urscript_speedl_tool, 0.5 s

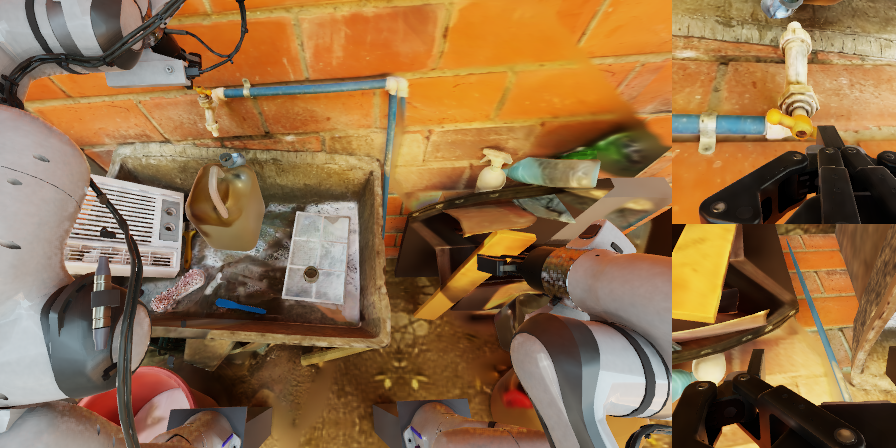R 363 549 214, 0 88 48, -100 1 -3, 89. L -317 460 596, 3 92 38, -100 5 -6, 0. Camera 950, 4 89 46, 100 -5 0

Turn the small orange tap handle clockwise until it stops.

speedl(in_tool([0.000, 0.000, 0.000, 0.00, 0.00, 0.00]), a=5) # right
rq_move(0) # right
speedl(in_tool([-0.038, 0.021, 0.050, 0.00, 0.00, 0.00]), a=5) # left
rq_move(254) # left
